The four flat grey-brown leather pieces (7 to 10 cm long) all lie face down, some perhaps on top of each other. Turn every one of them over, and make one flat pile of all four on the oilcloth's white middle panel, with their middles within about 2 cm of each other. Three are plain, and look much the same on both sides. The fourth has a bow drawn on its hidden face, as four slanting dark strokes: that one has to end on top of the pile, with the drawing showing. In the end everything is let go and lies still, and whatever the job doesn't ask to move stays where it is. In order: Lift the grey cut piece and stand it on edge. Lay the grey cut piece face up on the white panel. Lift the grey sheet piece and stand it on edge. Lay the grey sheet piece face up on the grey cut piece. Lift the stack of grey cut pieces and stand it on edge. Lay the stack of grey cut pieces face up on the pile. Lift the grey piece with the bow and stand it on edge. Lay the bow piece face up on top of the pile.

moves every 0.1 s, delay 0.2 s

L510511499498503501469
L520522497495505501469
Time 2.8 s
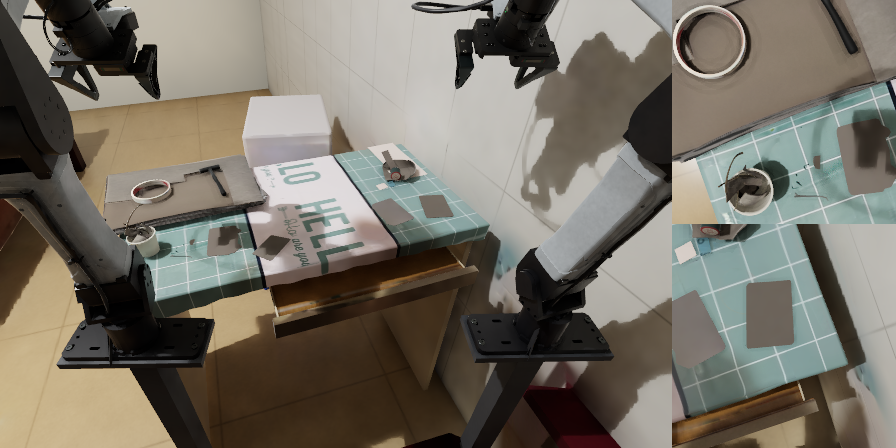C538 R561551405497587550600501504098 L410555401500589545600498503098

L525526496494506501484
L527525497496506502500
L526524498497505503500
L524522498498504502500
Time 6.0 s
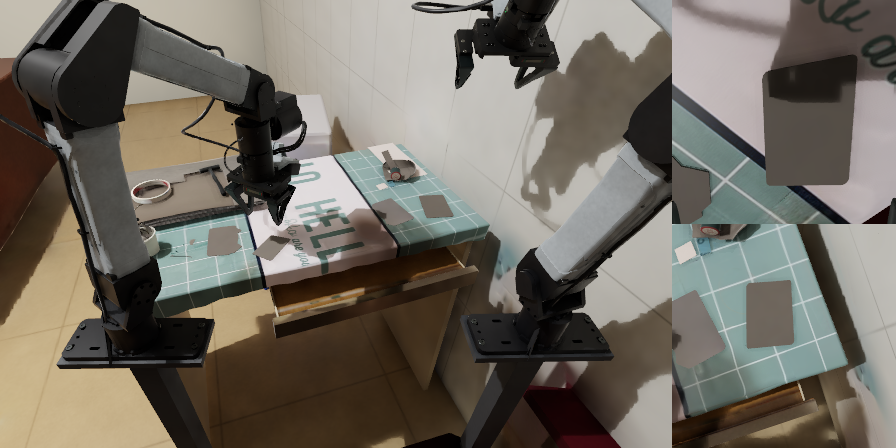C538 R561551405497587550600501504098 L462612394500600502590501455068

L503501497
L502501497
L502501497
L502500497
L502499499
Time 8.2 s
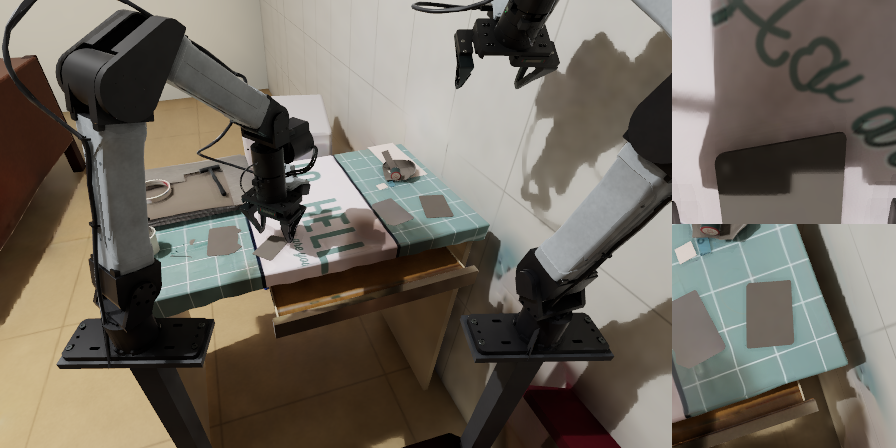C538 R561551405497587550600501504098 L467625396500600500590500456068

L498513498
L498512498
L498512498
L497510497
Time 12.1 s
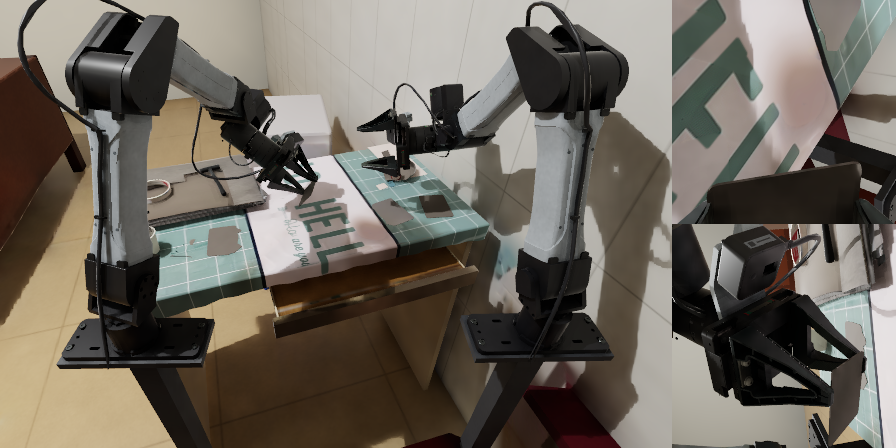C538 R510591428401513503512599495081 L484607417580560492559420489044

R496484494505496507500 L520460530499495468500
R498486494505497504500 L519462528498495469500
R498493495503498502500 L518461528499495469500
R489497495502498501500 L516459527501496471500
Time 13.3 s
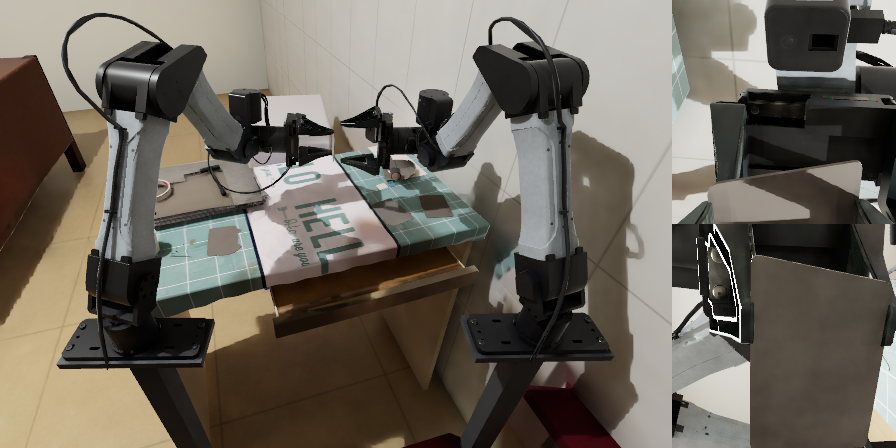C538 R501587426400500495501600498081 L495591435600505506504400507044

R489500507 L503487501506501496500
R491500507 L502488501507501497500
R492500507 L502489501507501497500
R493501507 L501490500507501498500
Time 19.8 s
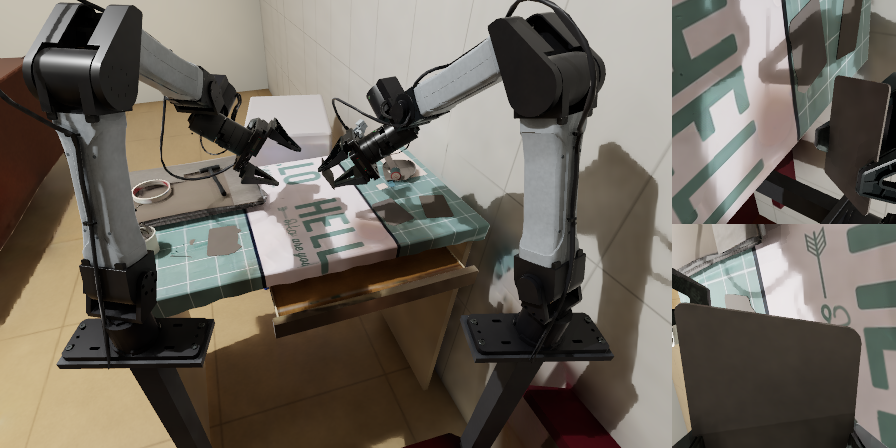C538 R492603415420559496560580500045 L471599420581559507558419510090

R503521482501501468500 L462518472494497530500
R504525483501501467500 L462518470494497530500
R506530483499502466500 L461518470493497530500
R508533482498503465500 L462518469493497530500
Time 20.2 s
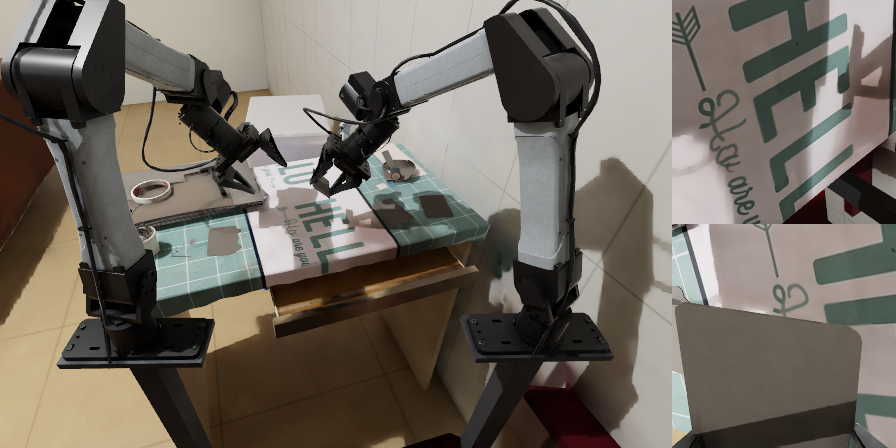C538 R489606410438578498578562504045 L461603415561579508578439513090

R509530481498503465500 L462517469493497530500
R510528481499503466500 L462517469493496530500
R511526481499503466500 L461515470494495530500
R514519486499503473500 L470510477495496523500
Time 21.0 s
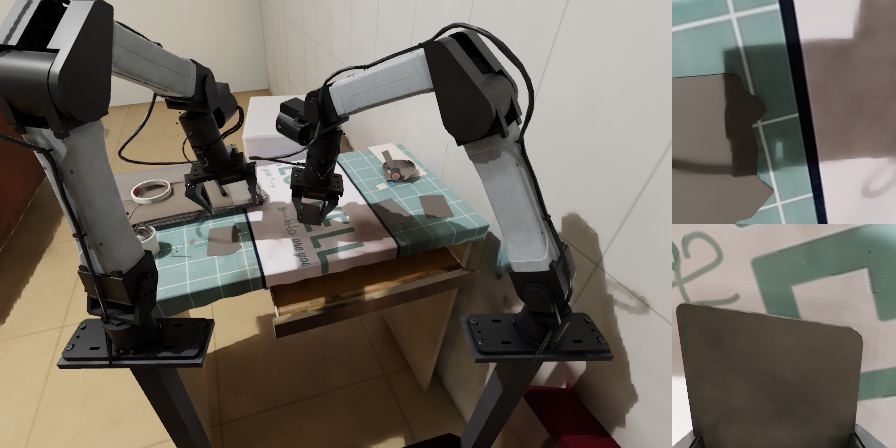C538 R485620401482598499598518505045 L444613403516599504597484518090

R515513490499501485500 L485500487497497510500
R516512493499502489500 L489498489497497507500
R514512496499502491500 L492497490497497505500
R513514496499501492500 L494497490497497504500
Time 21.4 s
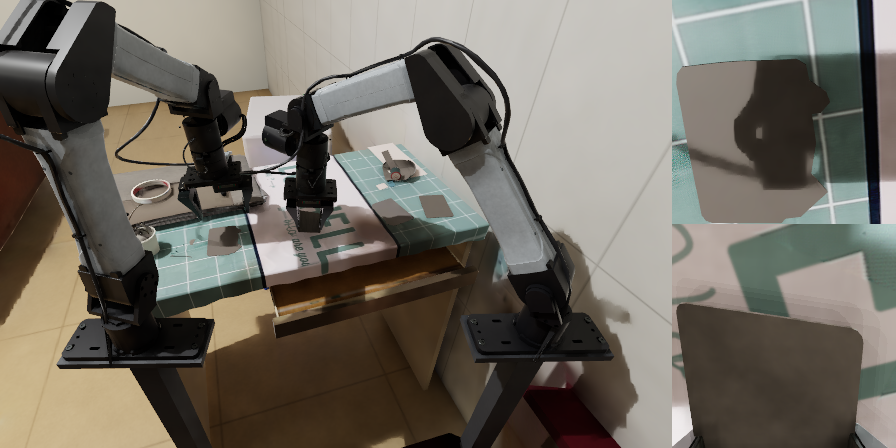C538 R485623399493600500600507505045 L440615400504600503598496520090

R513517495499500492500 L495497490497498503500
R513518495499500492500 L495498492498498502500
R512517495499500492500 L497499494
R511514496499500493500 L498500496
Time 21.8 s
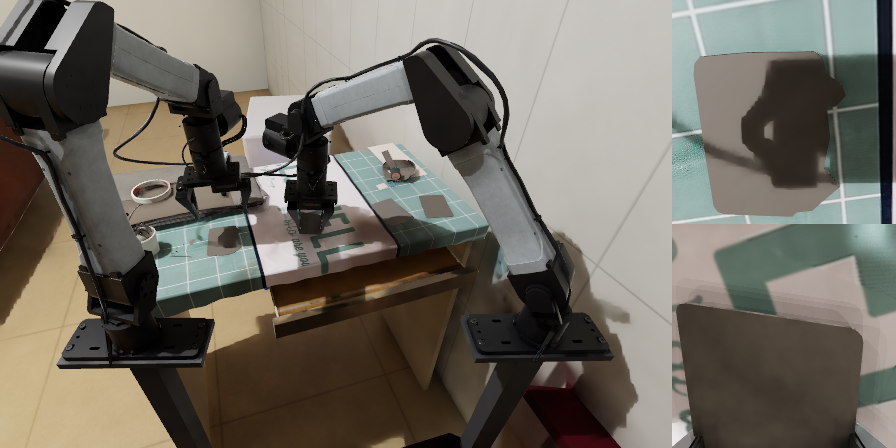C538 R485625399494600500600506504045 L439614399501600502598498521090

R511511495499500493500 L499501498
R511509495499500493500
R511508495499500493500
R512508495499500493500
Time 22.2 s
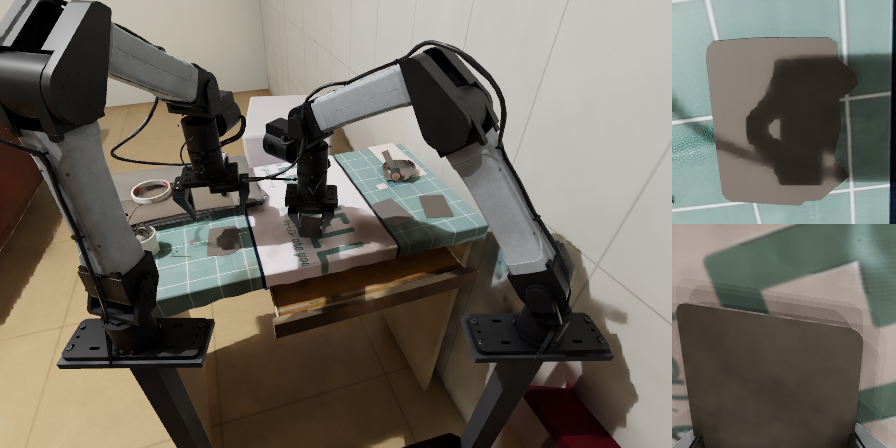C538 R485627400494600501600506504045 L438614397500600500598500522090

R512508495499500493500
R511508494498500493500
R509505495498500494500
R506502496499500496500
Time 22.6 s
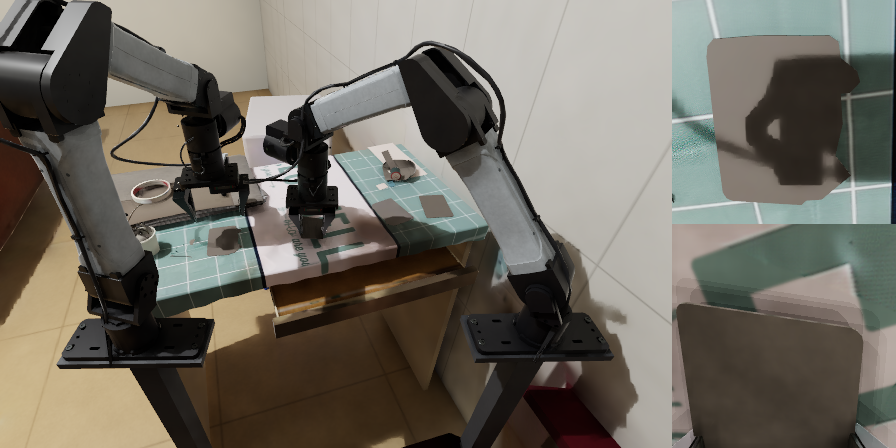C538 R486628399496600501600504504045 L438614397500600500598500522090

R502498499
R499496501
R498496501
R497497501
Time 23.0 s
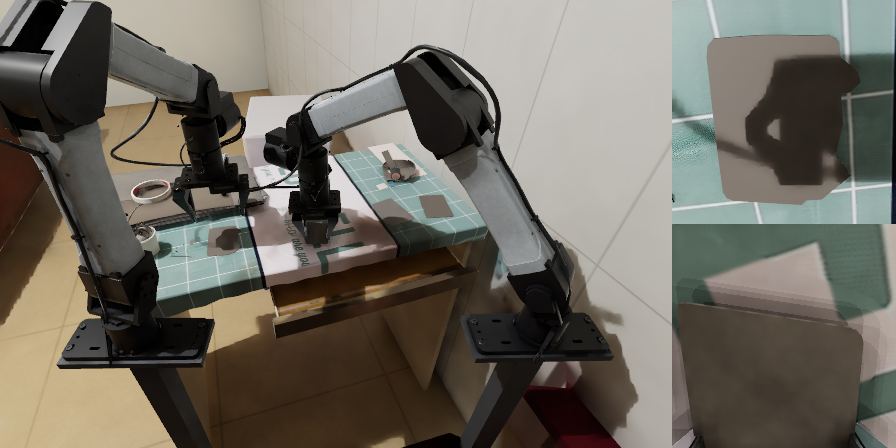C538 R489630398502600499600498504045 L438614397500600500598500522090

R497497502
R497497502
R497497502
R498497501
R498498501
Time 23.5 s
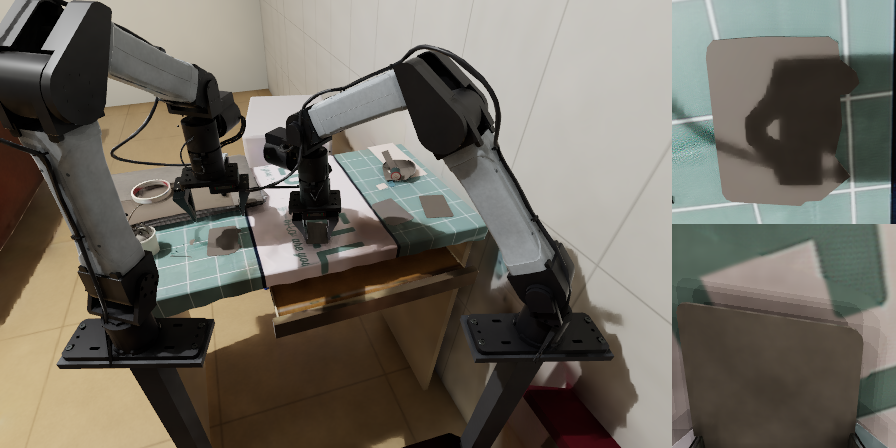C538 R489629398502600499600498504045 L438614397500600500598500522090

R499498501
R499499500
R499499500
R499499500
R499499500
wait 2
R499499500500500501514 L500510503
R499499500500500501514 L499520505500501500500
R500499500500500501509 L499527507
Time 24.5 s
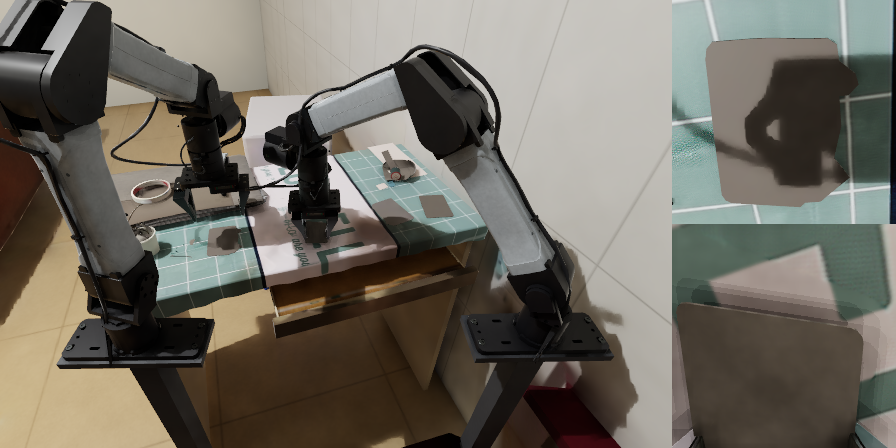C538 R488629398501600500600499504047 L438614398500600501598500522090

L499530508499502500500
L499527509
R501499499 L499522508
R501499499 L499519506
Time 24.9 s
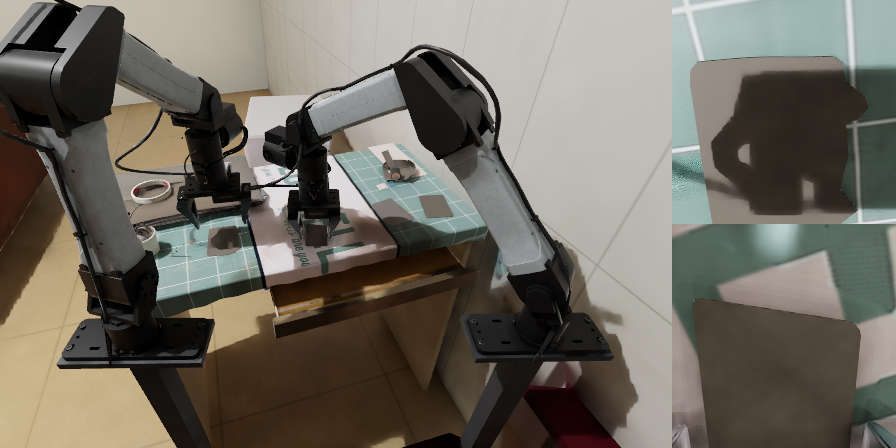C538 R488629399501600500600499504058 L438621399500600500598500521090

R501498499 L499516503
R501498499 L499515502
R500498500 L499514501
L499514501
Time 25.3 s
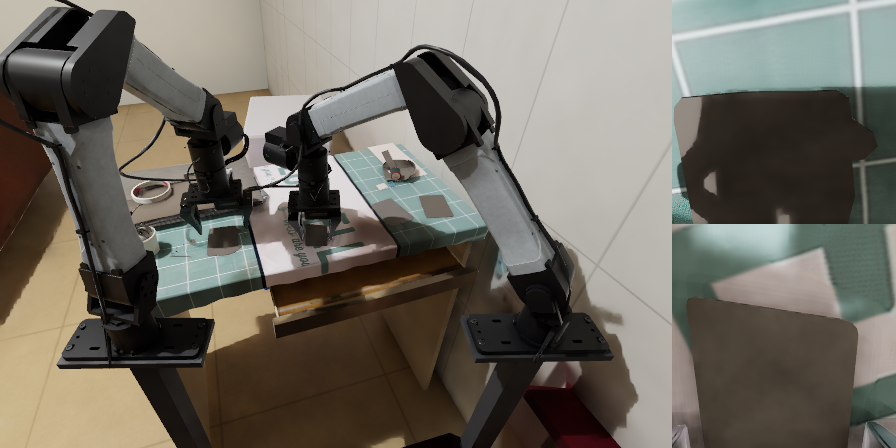C538 R488629398501600500600499504058 L438625400500600502598499520090

L499514500
L499513500
L499513499
L499511499
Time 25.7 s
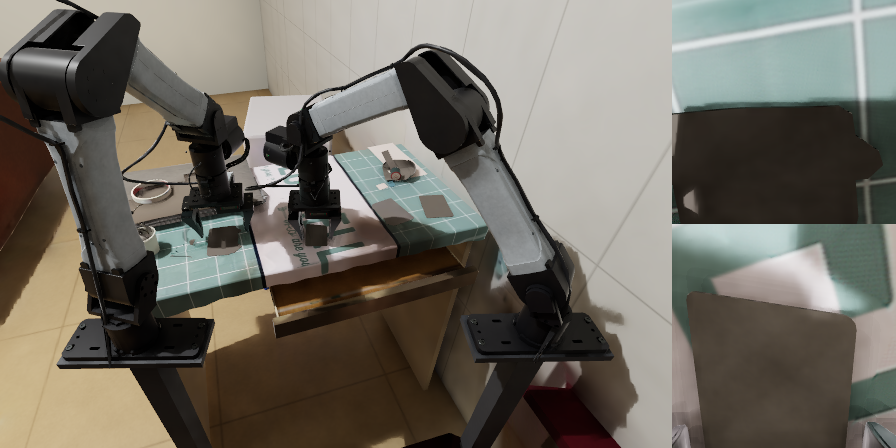C538 R488629398501600500600499504058 L438627400501600502598499520090

L499509499
L499507499
L498507498
L498507498
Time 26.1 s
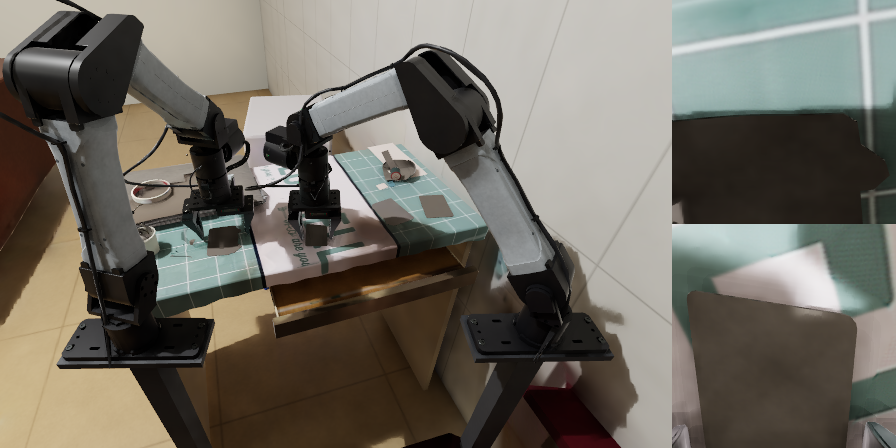C538 R488629398500600500600500504058 L438628400501600502598499520090

L499506498
L499503499
L500502499
L500502499
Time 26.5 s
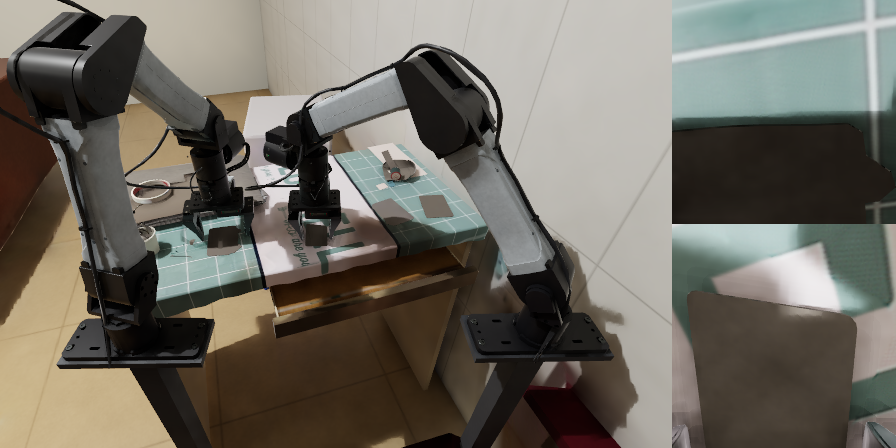C538 R488629398500600500600500504058 L438629400501600501598499520090

R500492500500500500540 L500502499499501500495
R500484500500500500540 L500502499499501500495
R500477501500500500521 L500502499499501500492
R502473501 L499500499499500500492
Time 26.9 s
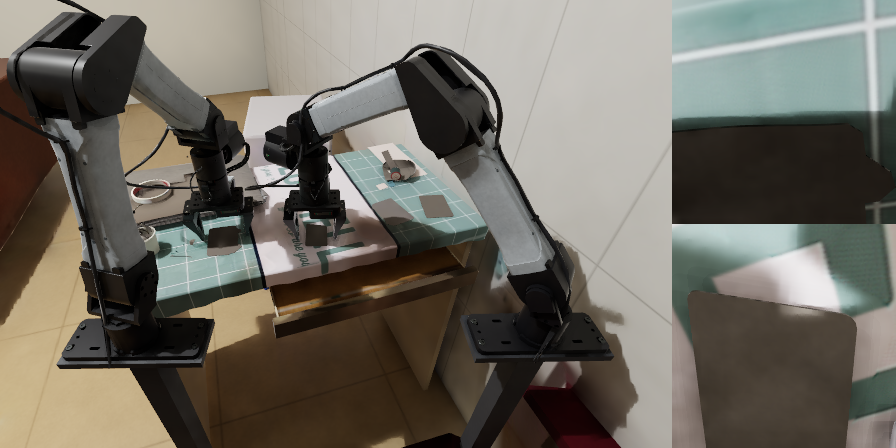C538 R488629398500600500600500504086 L438629400501600501598499520088

R506474504499500507500 L500500499499500500492
R510477506498500514500 L500500499499500500492
R513480510498499520500 L501492500499500500492
R511483516499499525500 L501485500499500500492
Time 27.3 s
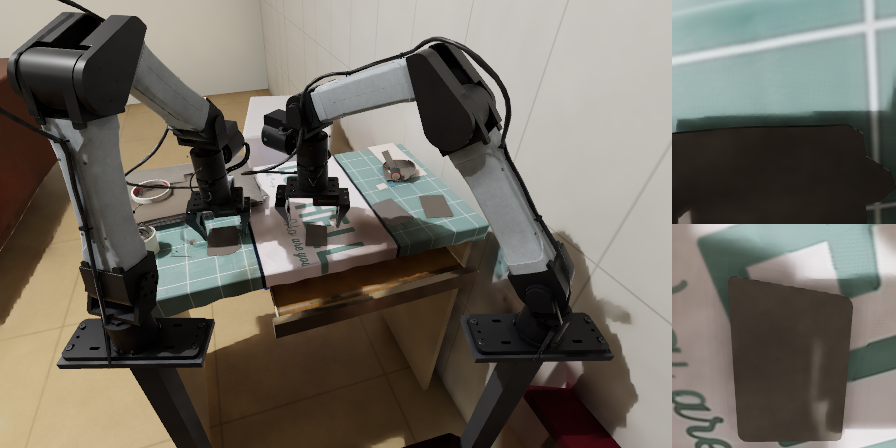C538 R487621399496600500600504504097 L438629400501600501598499520076

R505485518500498527500 L511478506500501492492
R500485518500497529500 L522472513502502484492
R498484518501496530500 L531469518504502477495
R498482518501496531500 L536467520504502473495
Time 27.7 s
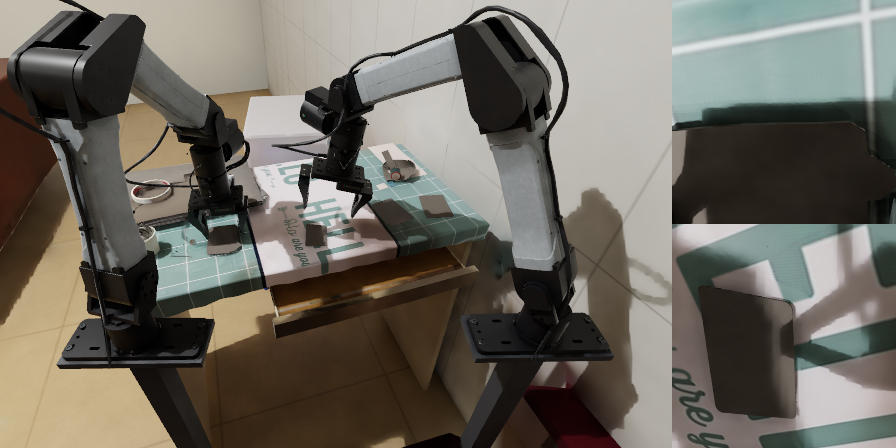C538 R495614403475597498597525500097 L439628401503600500598497520069

R498481518501496532500 L539466520504503471506
R497479518502496532500 L541465521505503470500
R498478517502495532500 L543466520505503470500
R498477516502495532500 L543467520504504469500
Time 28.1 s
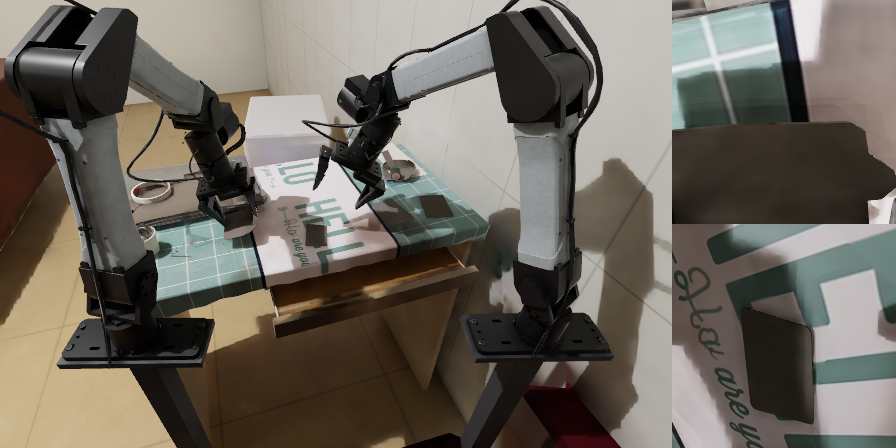C538 R498609408450587498587550498097 L447621406526597503595474518069

R499475516503495533500 L543467521504504469500
R500474515503495533500 L543466524505503468500
R501473515504495534500 L543464525506503468500
R501471515504495534500 L543463526506503467500
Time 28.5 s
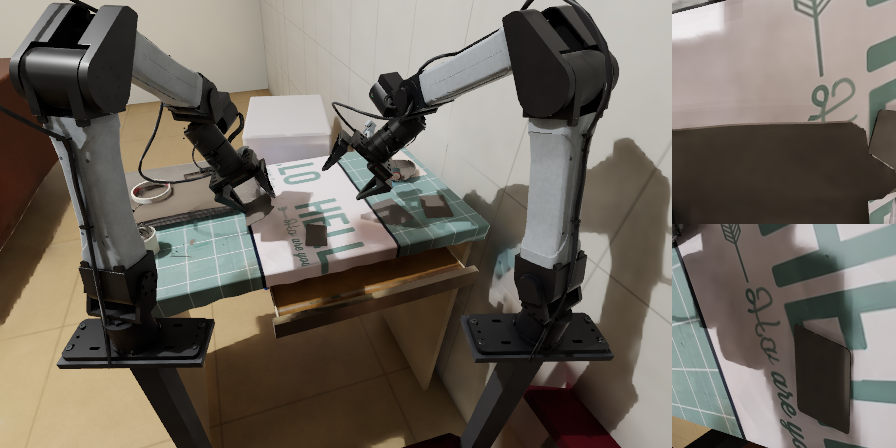C538 R501604414428570498570572496097 L458615411551586503585450516069

R502470515504495534500 L543461527506503467500
R503469515504496534500 L543460526506502467500
R504470515503496533500 L543458526507502467500
R506473514502496533500 L543457526507503466500
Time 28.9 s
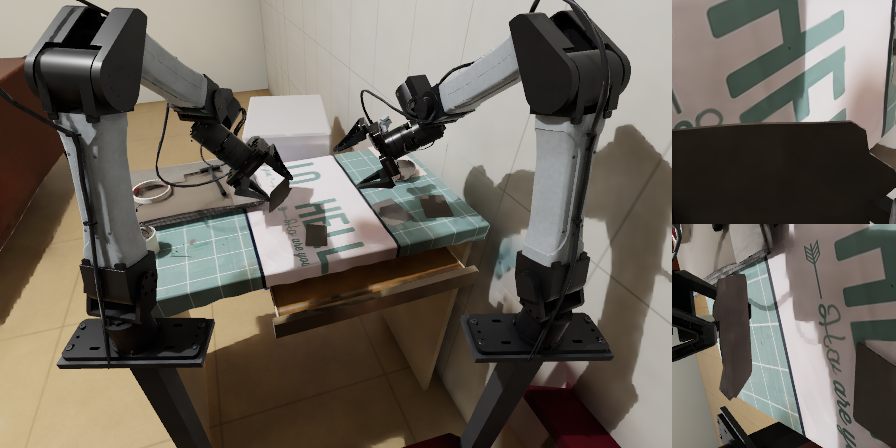C538 R504598419411546499546589496097 L469609417572569504568428513069

R506474515502495532500 L544456526507504466500
R508477515502495532500 L544456524507504466500
R506483510503495523500 L544454523507505466500
R504485504505495516500 L540455521507505467500
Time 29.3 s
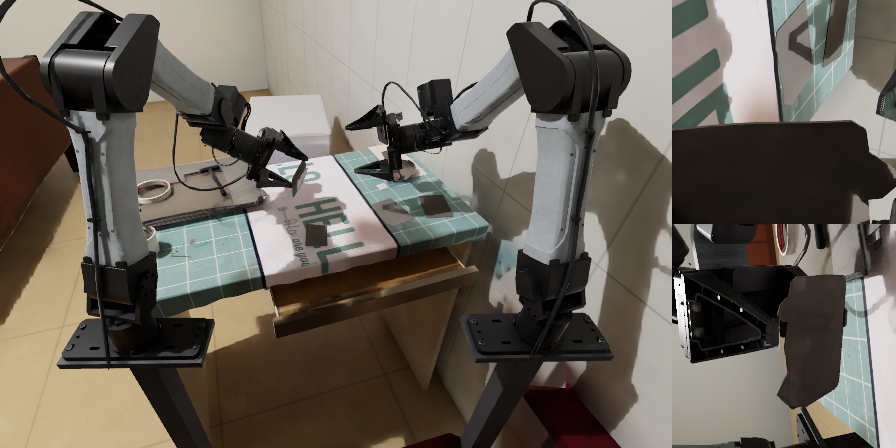C538 R506590425402518501518598495097 L479603424588547507546412511069

R504488499505496511500 L530462514506505474500
R494493496505497506500 L525464511507505477500
R486500496503498503500 L523463509508505479500
R485507497 L519467507508505483500
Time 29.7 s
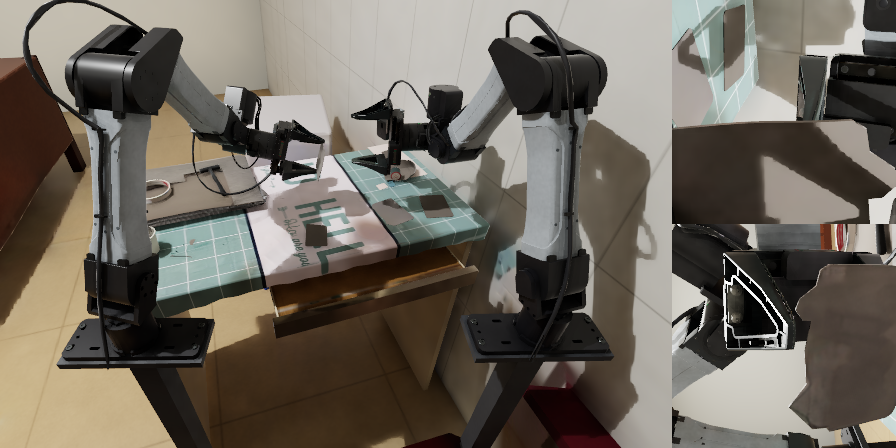C538 R507585428400502499502600497097 L489597431597522508521403509069

R483510498 L515471502507505487500
R484510501 L511473500507504490500
R485510504 L509476499507503491500
R488508505 L509481498506503493500
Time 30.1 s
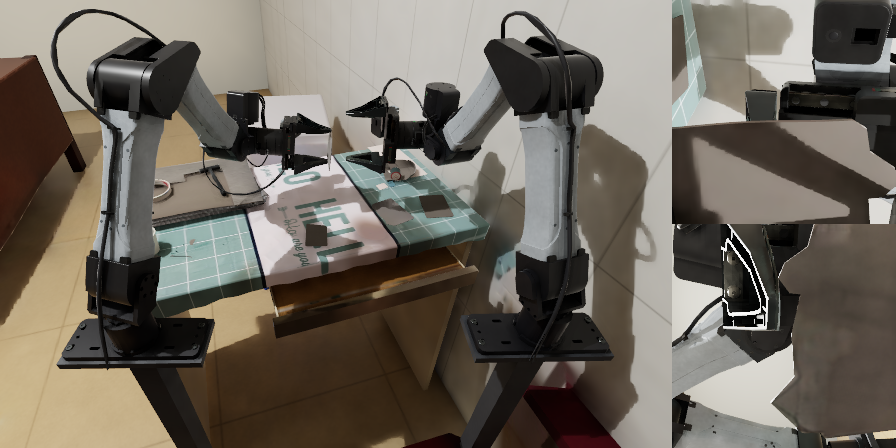C538 R503584426400501496501600497097 L493592434599508508508401507069

R489508505 L508484497505503495500
R489508504 L507485497505503496500
R488509504 L506486497505503496500
R488510504 L506488497505503497500
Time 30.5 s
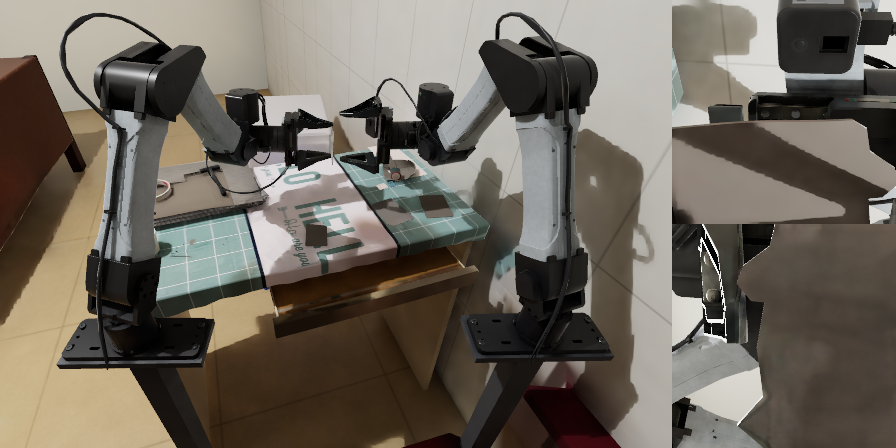C538 R500584426400501496501600497097 L495590435600503507503400506069

R489510504 L506489497505503497500
R492510504 L505489497505503498500
R495509504 L505489497505503498500
R496509504 L504490498504503498500
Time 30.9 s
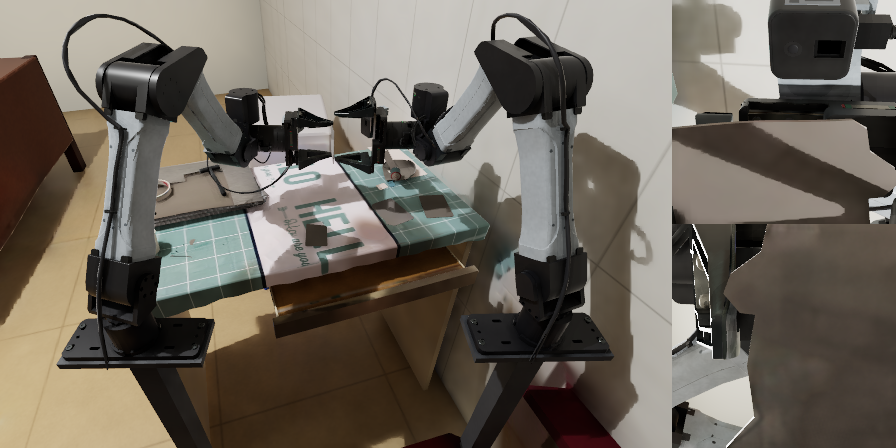C538 R498584426400501496501600498097 L495589435600502507502400506069

R496509504 L503491499504502498500
R496509504 L502494500503501499500
R497510504 L501496501
R497509503 L501495501
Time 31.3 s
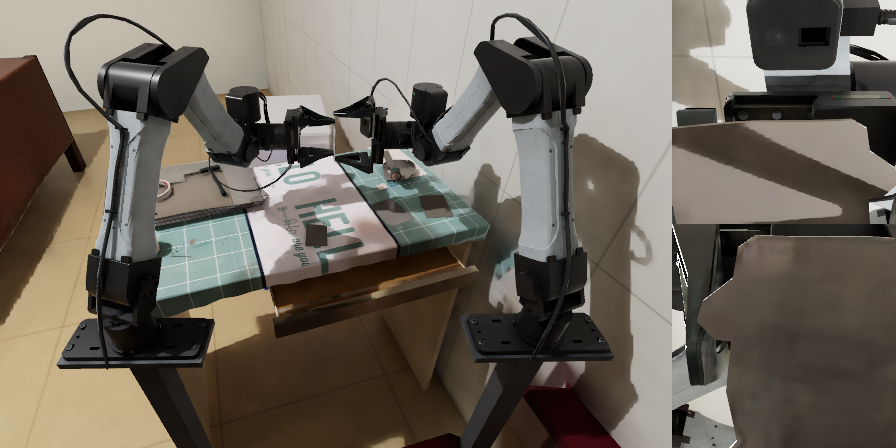C538 R497584426400501497501600498097 L496588434600500505500400503069

R497507502 L501496500
hold
R500497500
R501497500
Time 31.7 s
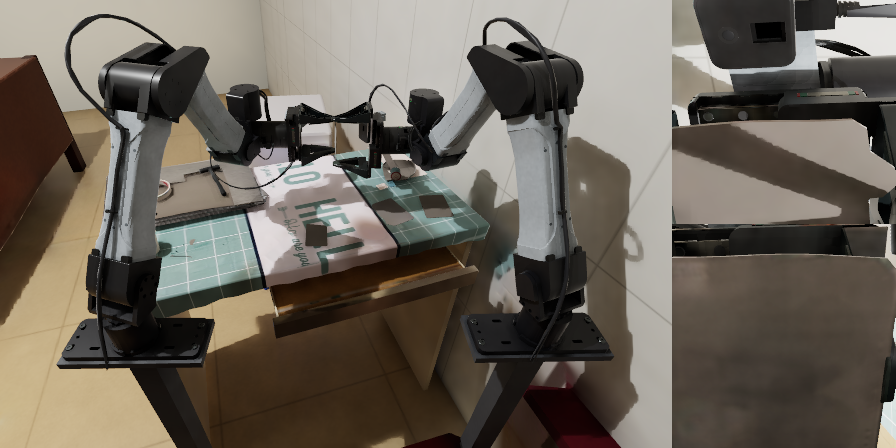C538 R496587427400501498501600496097 L497586434600500504500400501069

R501498500
hold
hold
R501498500501500500495
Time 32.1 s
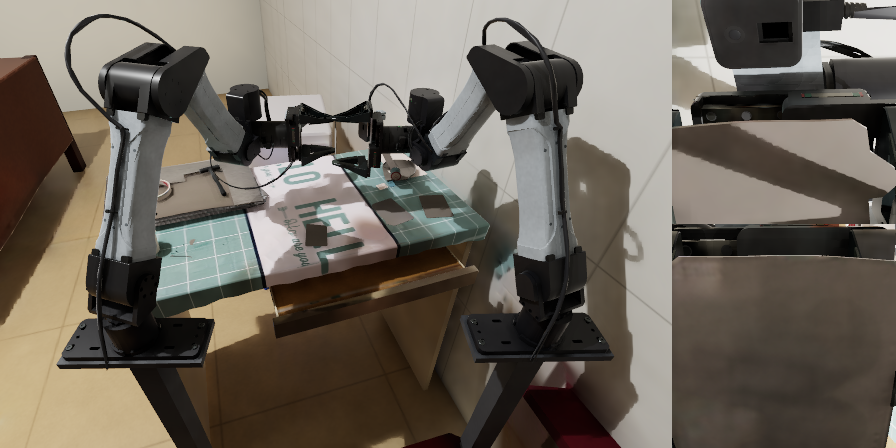C538 R496587427400501498501600498097 L497586434600500504500400501069

R502497500501500500495
R502497500500500500492
R502497500500500500492
R501497499500500500492
R501497499500499500492
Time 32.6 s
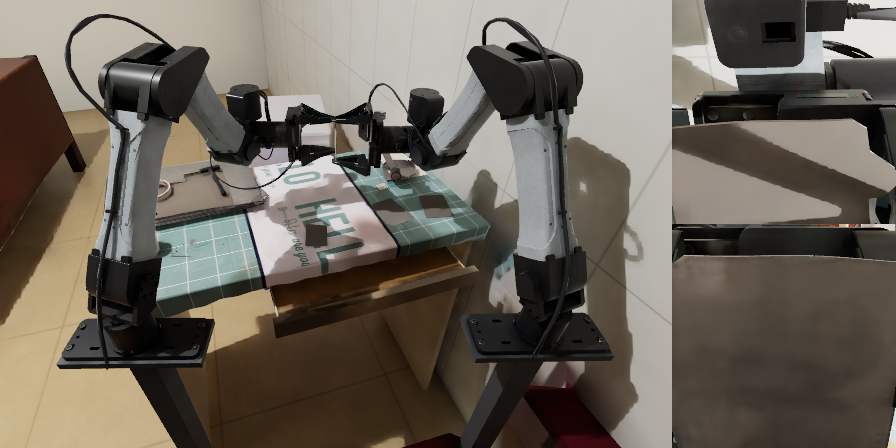C538 R496587427400501498501600499087 L497587434600500504500400502069

R501497499500500500492
R502497500500500500492
R501498499500500500492 L500498500
R501498499500499500492 L500498500
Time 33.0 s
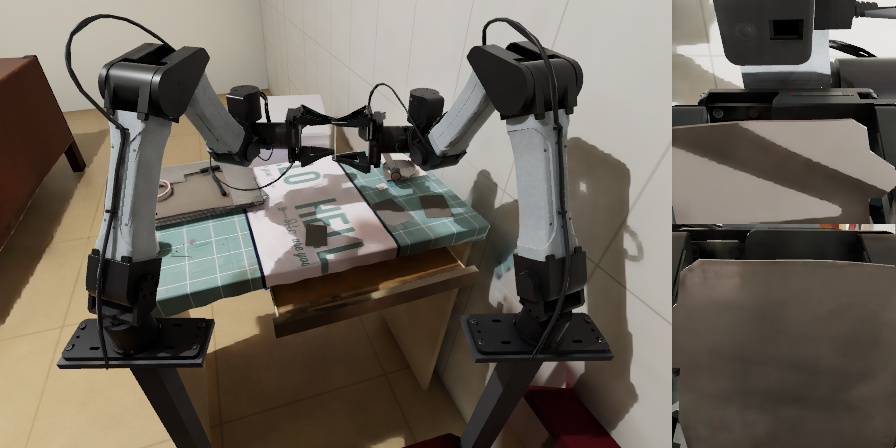C538 R496587427400501498501600499077 L496587434600500504500400502069

R500498499500499500492
R500498499500500500492
R500498499500500500492
R500498499500500500495
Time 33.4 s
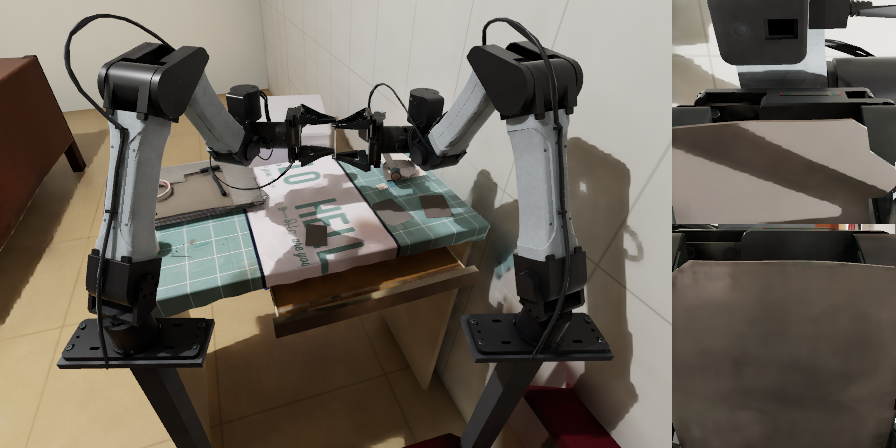C538 R496587427400501498501600498069 L496587434600500504500400502069

R501498500500500500506
R500498499
R500498499
hold
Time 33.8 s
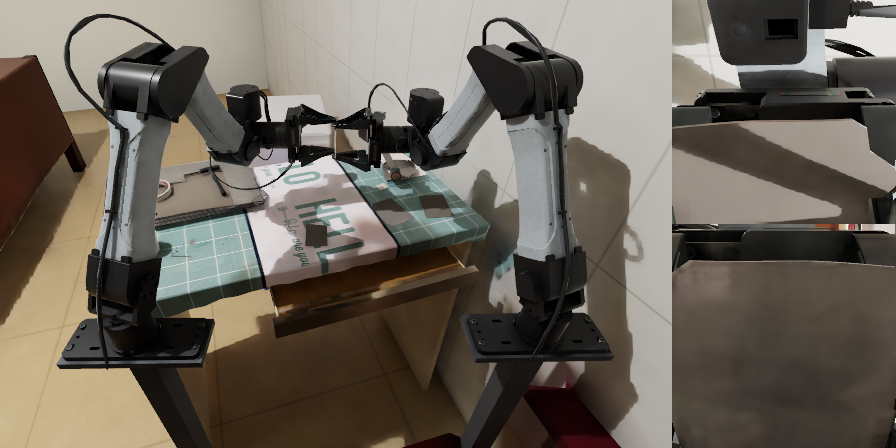C538 R496587427400501498501600499069 L496587434600500504500400502069

hold
hold
L500501500500500500522
L500501500500500500522
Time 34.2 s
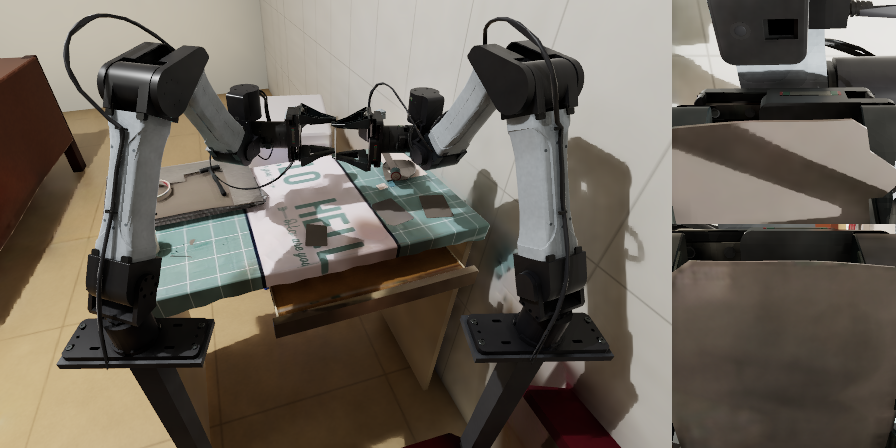C538 R496586427400501498501600499069 L496587434600500504500400501069

L500501500500500500513
R500502500
R500503500
R500503500
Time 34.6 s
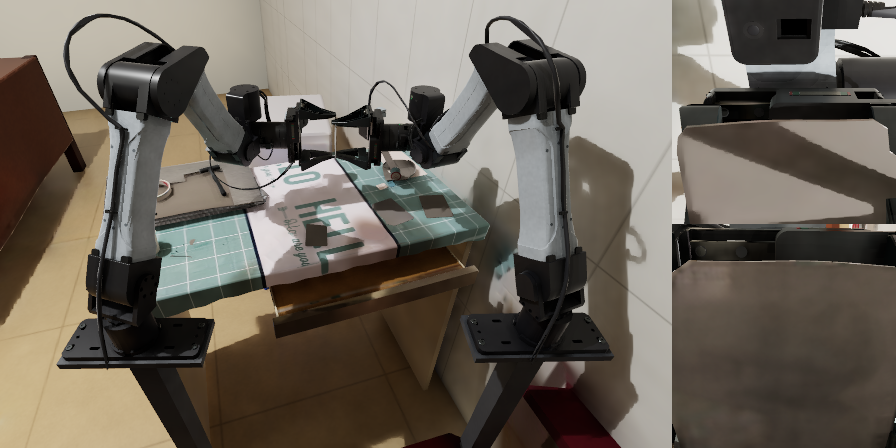C538 R496585426400501498501600499069 L496587434600500504500400502090

R506504500 L491500500
R513505499 L481500500
R510511494500500491500 L467500499
R506516490500500484500 L457496499
R501512489501499485500 L468493497
R498518489501500481500 L484491495503503499500
R495529487500500477500 L497493494503503499500
